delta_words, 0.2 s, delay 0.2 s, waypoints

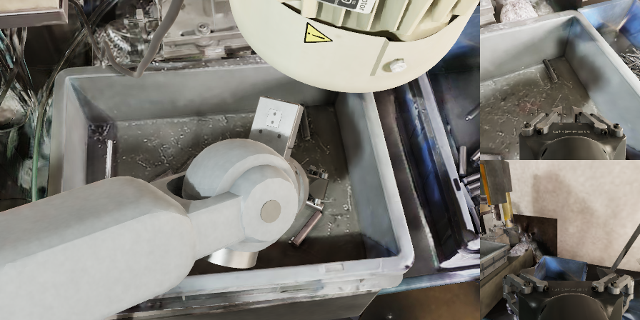R 644 440 158, -39 28 88, 91 0 41, 102. L 87 689 338, 31 82 48, 92 -13 -36, 17. Camera 730, 0 89 46, 100 0 0

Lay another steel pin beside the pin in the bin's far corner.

L left 1 down 1 near 36 tipnear 1 cw 9 tipright 2 open 1
